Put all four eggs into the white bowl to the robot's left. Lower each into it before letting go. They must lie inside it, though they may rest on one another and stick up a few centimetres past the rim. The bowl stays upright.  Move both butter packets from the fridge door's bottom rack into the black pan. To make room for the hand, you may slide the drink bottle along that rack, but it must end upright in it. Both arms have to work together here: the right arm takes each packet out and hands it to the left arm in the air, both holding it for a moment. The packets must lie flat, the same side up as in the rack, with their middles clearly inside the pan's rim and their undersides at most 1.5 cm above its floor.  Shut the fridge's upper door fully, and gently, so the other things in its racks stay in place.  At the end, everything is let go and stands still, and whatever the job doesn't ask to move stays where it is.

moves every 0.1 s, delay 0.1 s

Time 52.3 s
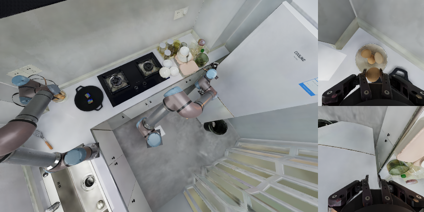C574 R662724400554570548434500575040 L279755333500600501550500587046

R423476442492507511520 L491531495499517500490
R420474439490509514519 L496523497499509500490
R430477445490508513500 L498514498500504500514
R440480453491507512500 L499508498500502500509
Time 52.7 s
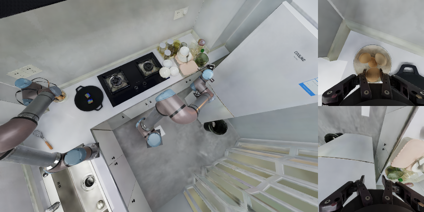C574 R646719388550577541438499578061 L277761333500600500562500579046

R458486467494505509500 L499491498500501500509
R473491479496503506500 L500476498499500500509
R485495488498502503500 L503456496499500499520
R492497494 L506438494500500500516
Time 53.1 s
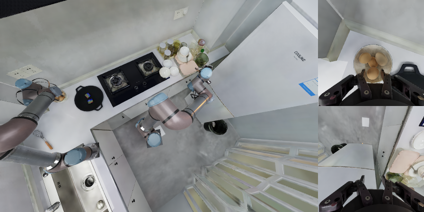C574 R634715379545583533442499581060 L277759332500600500563500578054

R496499497 L520432483500500500516
R498499499 L533429473500500500516
L536439471
L536450470
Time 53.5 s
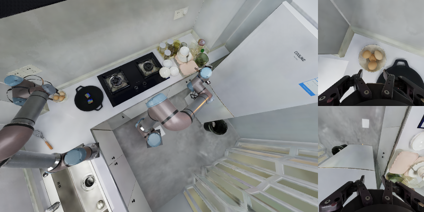C574 R634715378545583533442499582060 L282742328500600500563500578070

L526466478
L517480485
L510490491
L505496495
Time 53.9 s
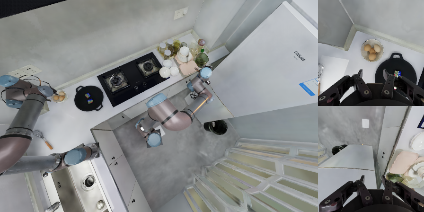C574 R633715378545583533442499582060 L288735324500600500563500578070

L503499497
L501500499
hold
hold
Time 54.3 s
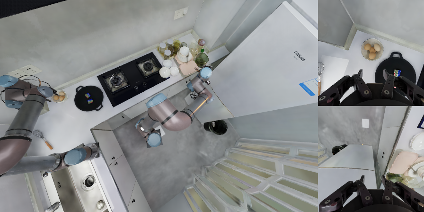C574 R633715378545583533442499582060 L289734323500600500563500578070

hold
hold
hold
hold
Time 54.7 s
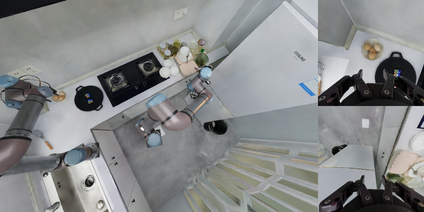C574 R633715378545583533442499582060 L289734323500600500563500578070

hold
hold
hold
hold
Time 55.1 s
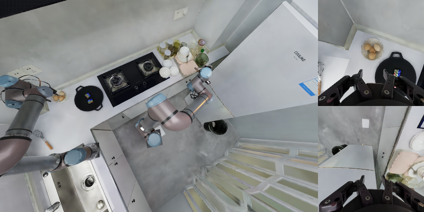C574 R633715378545583533442499582060 L289734323500600500563500578070

hold
hold
hold
hold
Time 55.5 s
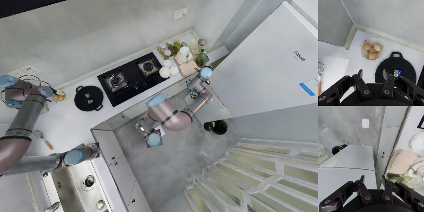C574 R633715378545583533442499582060 L289734323500600500563500578070

done
